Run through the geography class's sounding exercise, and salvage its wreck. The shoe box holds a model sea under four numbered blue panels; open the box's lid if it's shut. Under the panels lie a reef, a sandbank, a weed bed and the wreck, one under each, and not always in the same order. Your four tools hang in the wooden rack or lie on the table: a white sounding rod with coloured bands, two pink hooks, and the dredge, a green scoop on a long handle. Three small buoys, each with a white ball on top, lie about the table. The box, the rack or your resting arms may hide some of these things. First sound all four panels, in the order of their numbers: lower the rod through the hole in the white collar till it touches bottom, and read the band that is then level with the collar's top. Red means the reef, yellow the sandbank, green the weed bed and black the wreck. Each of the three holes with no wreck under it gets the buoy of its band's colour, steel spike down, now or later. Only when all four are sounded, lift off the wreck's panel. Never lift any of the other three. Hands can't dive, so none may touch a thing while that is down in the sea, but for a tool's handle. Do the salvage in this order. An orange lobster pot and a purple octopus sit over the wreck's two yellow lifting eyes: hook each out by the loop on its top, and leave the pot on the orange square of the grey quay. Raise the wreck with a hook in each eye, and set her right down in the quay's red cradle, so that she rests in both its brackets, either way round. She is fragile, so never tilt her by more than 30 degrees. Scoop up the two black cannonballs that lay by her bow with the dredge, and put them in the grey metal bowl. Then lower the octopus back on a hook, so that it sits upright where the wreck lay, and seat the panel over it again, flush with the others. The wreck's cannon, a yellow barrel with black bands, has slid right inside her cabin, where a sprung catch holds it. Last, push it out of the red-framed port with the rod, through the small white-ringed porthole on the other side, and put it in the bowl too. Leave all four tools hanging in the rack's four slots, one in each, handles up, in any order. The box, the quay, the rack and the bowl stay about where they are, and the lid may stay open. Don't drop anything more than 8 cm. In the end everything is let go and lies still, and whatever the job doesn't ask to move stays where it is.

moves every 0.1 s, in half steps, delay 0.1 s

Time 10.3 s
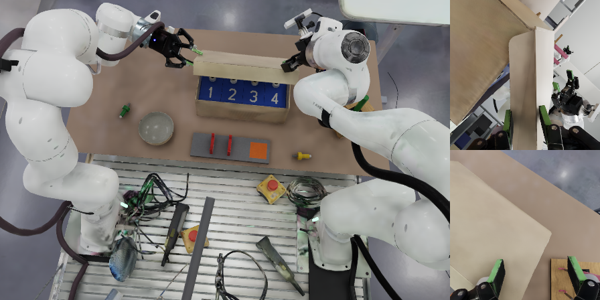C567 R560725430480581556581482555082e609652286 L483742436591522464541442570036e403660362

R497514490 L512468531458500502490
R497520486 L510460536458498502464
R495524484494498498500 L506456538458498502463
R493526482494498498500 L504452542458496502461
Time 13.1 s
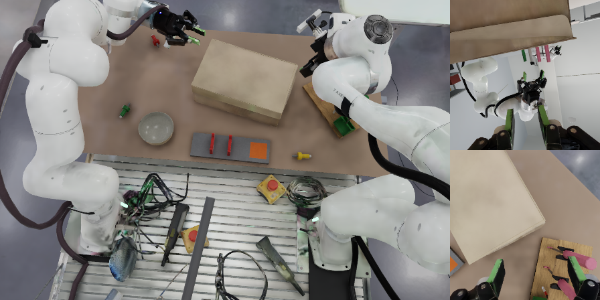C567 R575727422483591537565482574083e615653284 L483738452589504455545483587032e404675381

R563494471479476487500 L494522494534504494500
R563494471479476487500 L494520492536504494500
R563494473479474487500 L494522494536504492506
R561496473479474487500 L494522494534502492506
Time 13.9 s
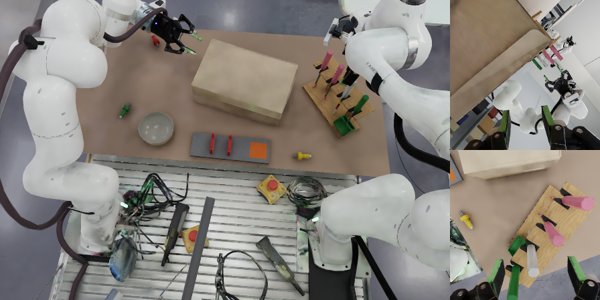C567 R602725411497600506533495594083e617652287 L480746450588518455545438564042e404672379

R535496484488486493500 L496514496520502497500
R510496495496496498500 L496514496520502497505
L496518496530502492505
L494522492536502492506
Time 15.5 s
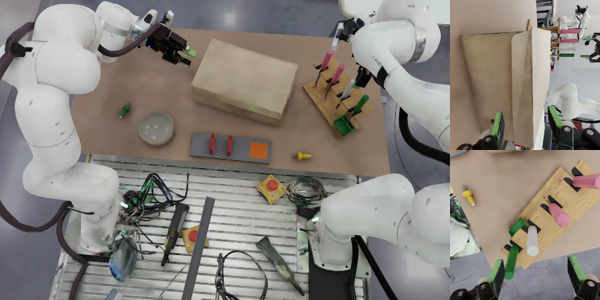C567 R606725409500600501527499596083e618652289 L475759446589534469533406491058e403666371

hold
hold
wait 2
L514508499
L524516495
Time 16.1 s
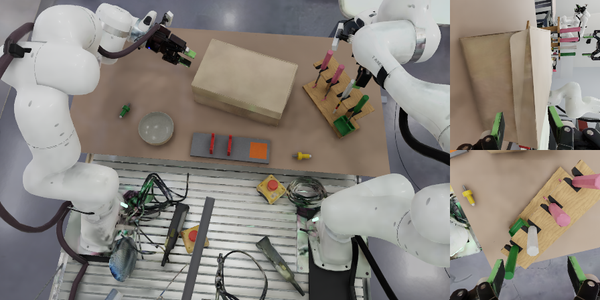C567 R606725409500600501527499596083e618652289 L476760446589534470532406490058e403665370

L520514495
L518510497502498500500
L516506497
L520508493
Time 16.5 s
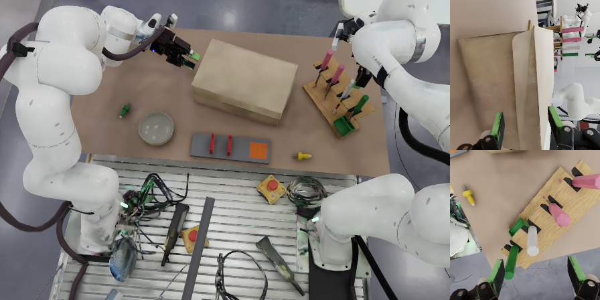C567 R606725409500600501527499596083e618652289 L480763445589534470533406489058e404666371

L512506495
L508502500
L510504497
L516506497
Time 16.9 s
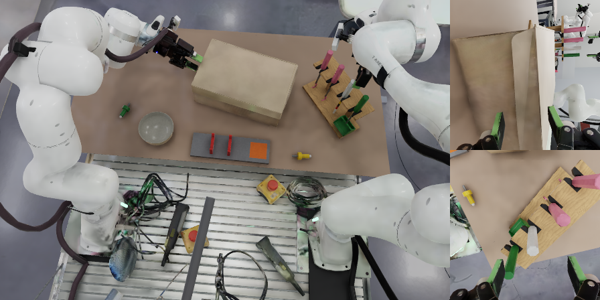C567 R606725409500600501527499596083e618652289 L482763444589534470533406489058e405666370

L516506497
L514504497
L508502498
hold
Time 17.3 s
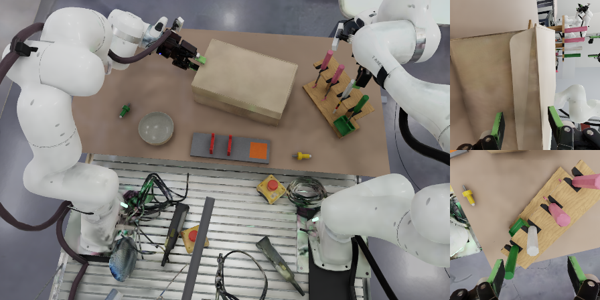C567 R606725409500600501527499596083e618652289 L484764443589535470533406489058e406666371

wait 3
L504500498
L508500498
L512500495
L514500495
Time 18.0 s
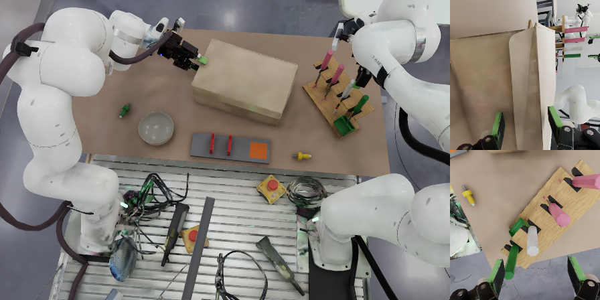C567 R606725409500600501527499596083e618652289 L486764443589534470533406489058e406666370

L512500495
L516500493498498498500
L500500500500500500500
hold
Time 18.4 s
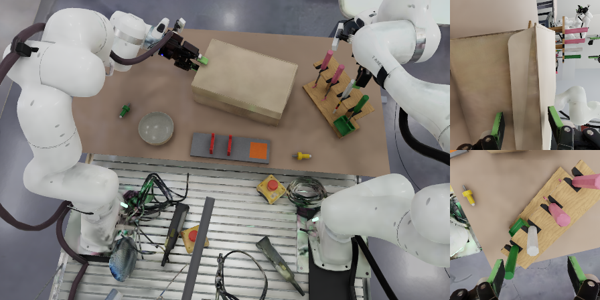C567 R606725409500600501527499596083e618652289 L486764443590534471532406490058e406666370

hold
hold
hold
L500496500498500500495
L498492502498500500495
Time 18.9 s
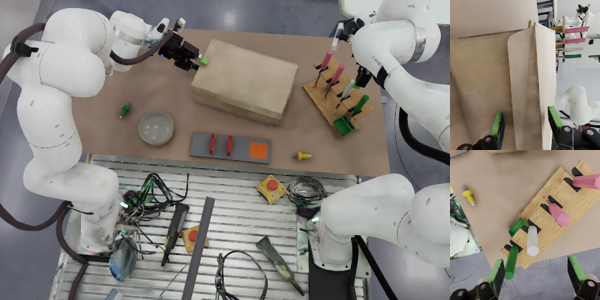C567 R606725409500600501527499596083e618652289 L486764443589535471533406489056e406666370

L500492500500500500460
L502494500500500500460
L504496498500500498460
L506498496500500498460
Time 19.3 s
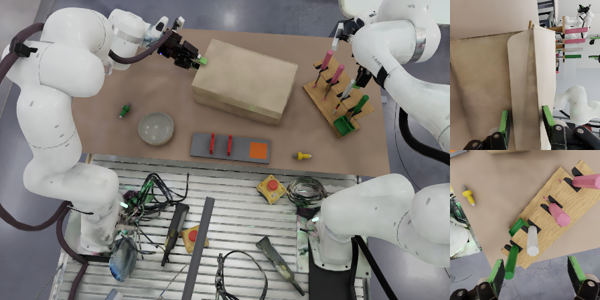C567 R606725409500600501527499596083e618652289 L485763443589535471533406489040e406665370

L508502496500500498460
L508502496500500498461
L508502496498500498461
L508502496498500500461
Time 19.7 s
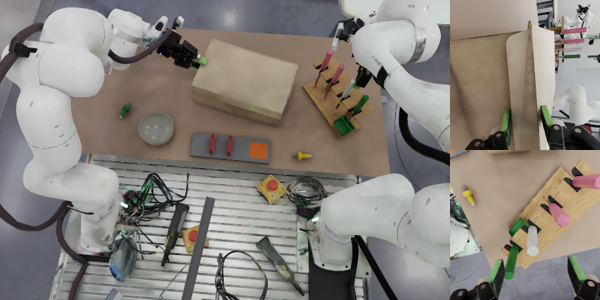C567 R606725409500600501527499596083e618652289 L485763443589535471533406489039e406665370

L508502496
L508502496
L510502495
L510502495
L508502496
L510502495
L510502495
L510502495
L510502495
L510502495
L510502495
L510504495
L507504488500496500490
L505502478500492498490
L502504470500488498490
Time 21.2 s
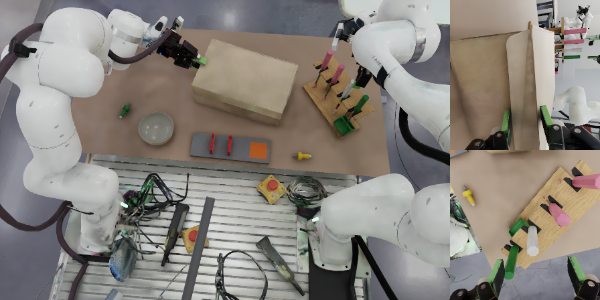C567 R606725409500600501527499596083e618652289 L484763443590535474533406490038e406664368

L502504462498490500463
L502506456498494500465
L500508456498494500466
L498508458500494500466
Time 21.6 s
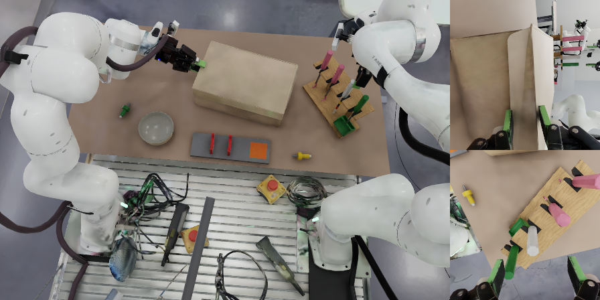C567 R606725409500600501527499596083e618652289 L484762439592534482533406493035e405661362

L498508458500492502490
L498508460500494502490
L498506464498496502490
L498508468498498500490
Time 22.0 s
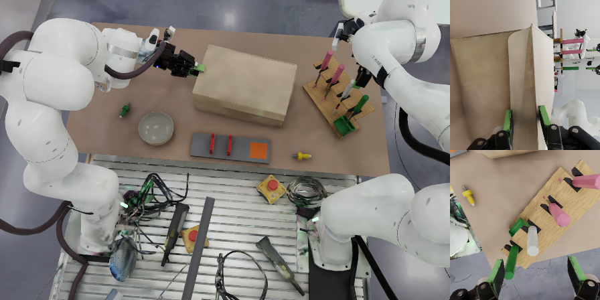C567 R606725409500600501527499596083e618652289 L483762435593534488534406495034e404658357

L498508470500496500490
L496508468500496500490
L496506466498496502490
L499506472
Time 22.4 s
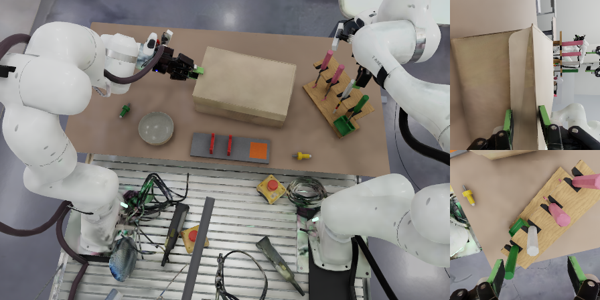C567 R606725409500600501527499596083e618652289 L482762432594534492534406497034e404656354

L501508478
L501508484
L501508484
L501508484
L501508484
L501508484
L501508484
L501508484
L501508484500502500518
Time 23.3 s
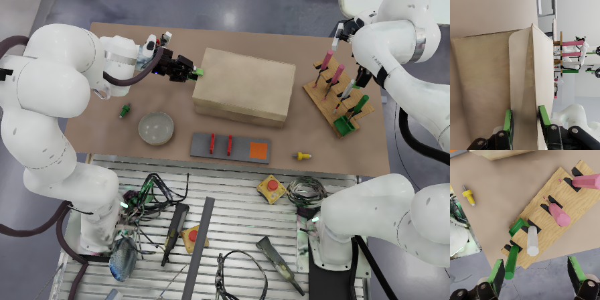C567 R606725409500600501527499596083e618652289 L482762432594534492534406497034e404656352

L501508484500502500518
L501506484500502502518
L500500498500500502510
L500496502
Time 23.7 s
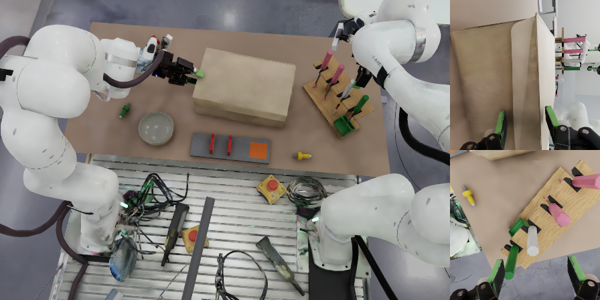C567 R606725409500600501527499596083e618652289 L482763430593535492534406497052e404656352

hold
hold
hold
hold
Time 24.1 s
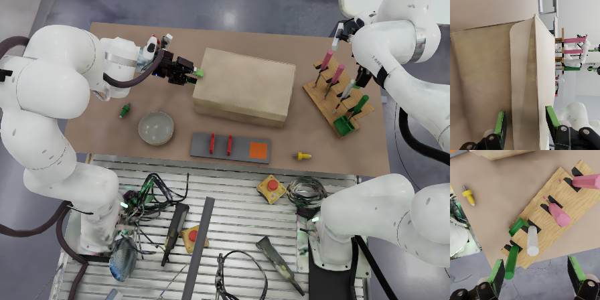C567 R606725409500600501527499596083e618652289 L482763430593535491535406497052e404656353

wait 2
L502506500500510500508
L504512500498522500508
L502512504498522500505
L496506506498508498500
L496498498
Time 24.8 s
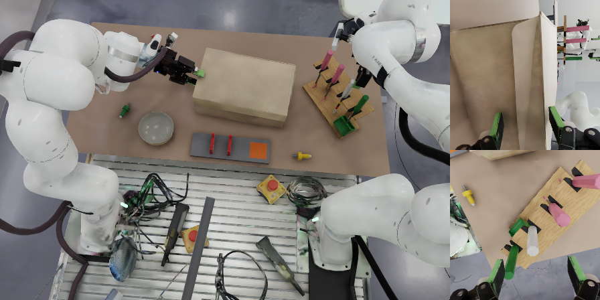C567 R606725409500600501527499596083e618652289 L483765430592534481534406494060e404658358

L500498496
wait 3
L504500502
L506498504
L510498505
